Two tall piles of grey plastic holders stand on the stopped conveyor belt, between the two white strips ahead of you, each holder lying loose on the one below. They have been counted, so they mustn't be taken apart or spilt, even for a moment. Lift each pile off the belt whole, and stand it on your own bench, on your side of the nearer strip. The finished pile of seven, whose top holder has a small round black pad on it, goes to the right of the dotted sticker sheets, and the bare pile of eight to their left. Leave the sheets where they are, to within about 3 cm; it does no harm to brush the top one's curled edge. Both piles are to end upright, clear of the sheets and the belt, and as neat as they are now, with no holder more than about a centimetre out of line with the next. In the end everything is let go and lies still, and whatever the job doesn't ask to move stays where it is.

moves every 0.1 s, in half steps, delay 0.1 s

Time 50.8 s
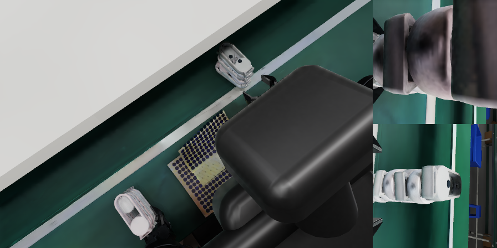C580 R556717326442545568576500565084e637639243 L463731215443548566576501565054e495632142

R496496502 L500510500
L501508498
L501506498498500499527
L502506497498500499527
L502506497500500500523
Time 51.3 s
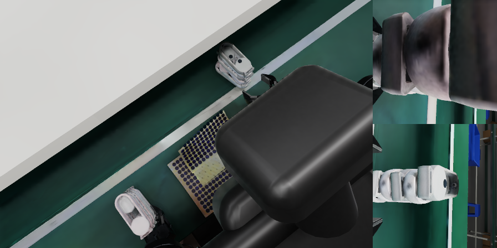C580 R556716326442544568576501565084e638638245 L462732215442548566576501565064e496634143

L502506497500500500508
L504504498
hold
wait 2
L507496493
L512494486
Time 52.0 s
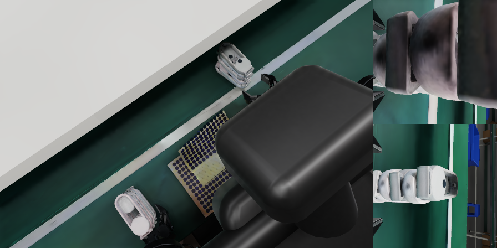C580 R555716326441544568576501565084e638638245 L463732215442548567576501565080e497634143

L532468461
L549444439
L551432436
Re508498510 L542426446
Re507498512 L521446469
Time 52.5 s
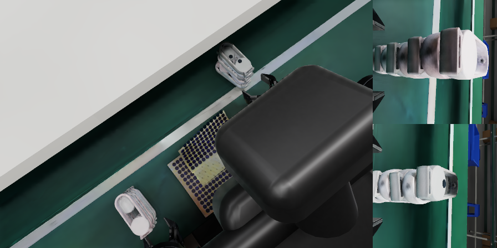C580 R556716326442544568576501565084e638638245 L472721205442547567576501565080e499624138

L506470485
L497486498
L498496499
hold
hold
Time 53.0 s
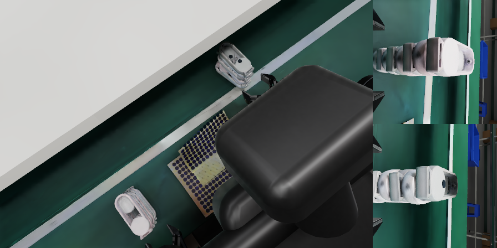C580 R555716326441544568576501565084e639639246 L474715202443548567576500565080e498617135

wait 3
R497500505500500500494
R493498507500500500494
R477488526500498500500
R467482538502496501500
R472480534
R479486527502496501500
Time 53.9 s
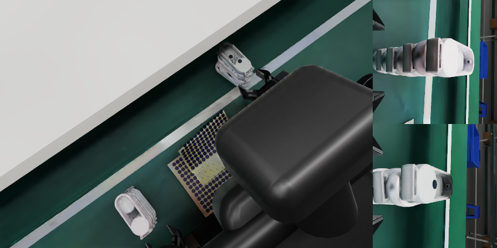C580 R551714331440544567575501566079e639641249 L474715202443548566576501565080e498617135

R479488524
R479484527
R483486522502498501500
R488490518
R492494512
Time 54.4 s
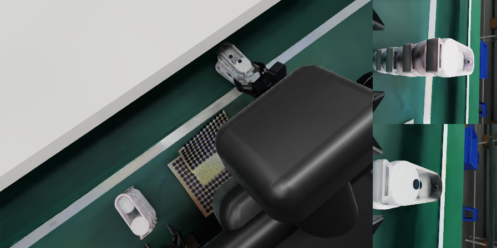C580 R547712336439544566574501568079e638643253 L474715202443548566576501565080e498617135

R492494509501498503500
R492494509
R496496509
R499498504501500498460
R499498502501500498460
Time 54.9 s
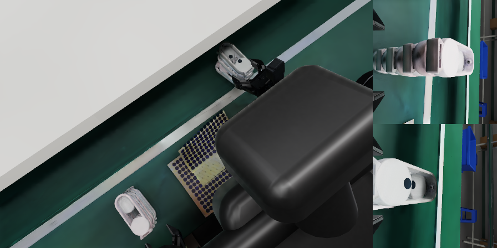C580 R545711338438543566573501568073e637645254 L474715202443548566576501565080e498617135

R499498502500498500460
R500500500500498500460
R500500500500500500460
R500500500500500500460
R500498500500504500490
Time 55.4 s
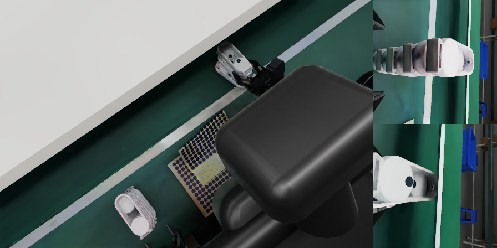C580 R545711338438543566573501568054e637645254 L474715202443548566576501565080e498617135

R501496498500506500490
R502496497500510500490
R505498496501514498490
R501500496500510500490
R498502496
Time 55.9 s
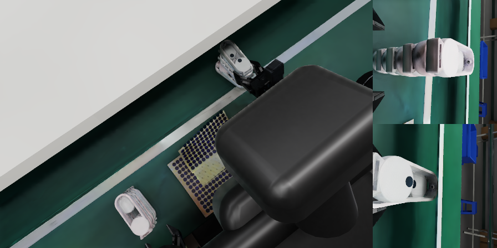C580 R546710338443543570578500563054e636645252 L474715202443548566576501565080e498617135

R499502497500502500523
R501502498500500500523
R500500500500500500520
R502500501500500500506
hold
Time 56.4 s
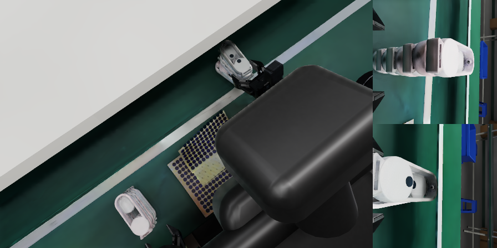C580 R546711337444543571578500562075e635645251 L474715202443548566576501565080e498617135

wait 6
R497492501500502500507
R496484502500504500507
R489462505500510500505
R484444509500514500500
R482450505502510501500
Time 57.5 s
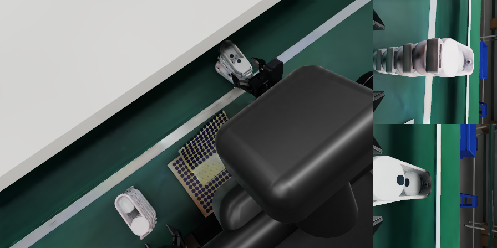C580 R545706339448544574582499558081e635645250 L474715202443548566576501565080e498617135

R488468504502506501500
R494488498500504500460
R496494499500500500460e504500508
R497498498500500500460e508498510
R497498501500500500460
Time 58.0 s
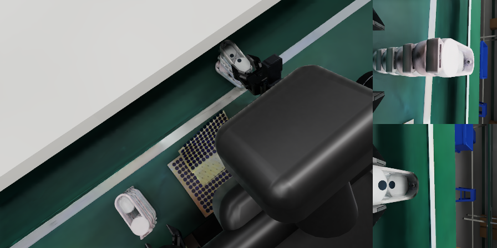C580 R544700339452543576584499554053e634645249 L474715202443548566576501565080e498617135

R496498499499500502460
R497498501500498500460
R500496500500496500490
R504496501500494500490
R509498497499492502490
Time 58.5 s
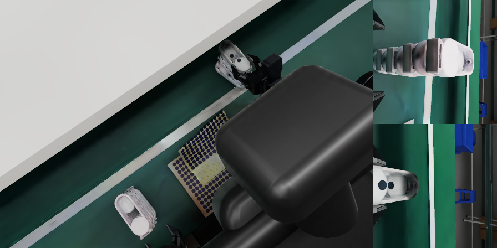C580 R543700339450543575583499556053e635645250 L474715202443548566576501565080e498617135

R512498496499488502490
R511502498500492500490
R508504498
R504504498
R501502498498498499526
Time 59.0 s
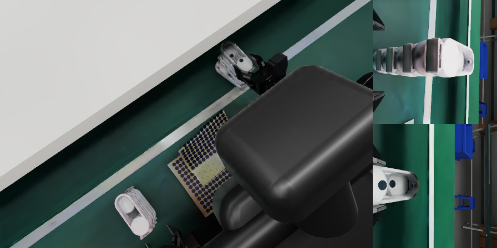C580 R545700339446543572580500560053e638642252 L474715202443548566576501565080e498617135

R501502498500498500526
R501500498500498500522
R501504498498498499507
hold
hold
